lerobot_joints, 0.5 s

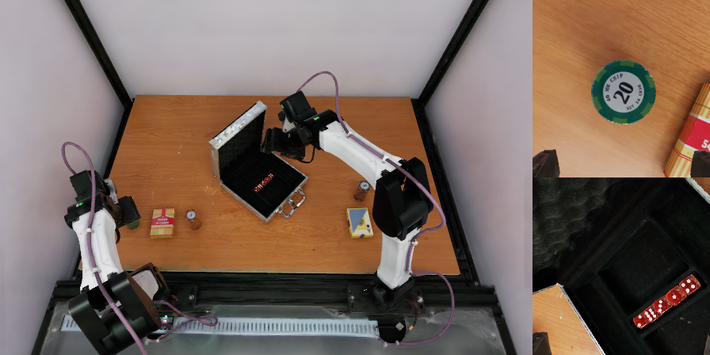R joints 34 110 94 -43 -14 35, 384 -6 173, 29 48 -83, 11 -87 -47, 67. L joints 32 56 39 -49 1 2, 194 419 117, 36 19 -91, 48 -88 1, 58. Camera -175 4 934, 52 1 -85, 1 -100 -1
{"right_j1.pos": 33.8, "right_j2.pos": 109.6, "right_j3.pos": 94.2, "right_j4.pos": -42.8, "right_j5.pos": -14.2, "right_j6.pos": 35.3, "right_grip.pos": 75, "left_j1.pos": 31.9, "left_j2.pos": 56.2, "left_j3.pos": 39.3, "left_j4.pos": -48.7, "left_j5.pos": 1.1, "left_j6.pos": 2.5, "left_grip.pos": 66}

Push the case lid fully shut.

{"right_j1.pos": 34.6, "right_j2.pos": 106.1, "right_j3.pos": 97.0, "right_j4.pos": -37.4, "right_j5.pos": -13.5, "right_j6.pos": 66.2, "right_grip.pos": 77, "left_j1.pos": 31.9, "left_j2.pos": 56.2, "left_j3.pos": 39.3, "left_j4.pos": -48.7, "left_j5.pos": 1.1, "left_j6.pos": 2.5, "left_grip.pos": 66}
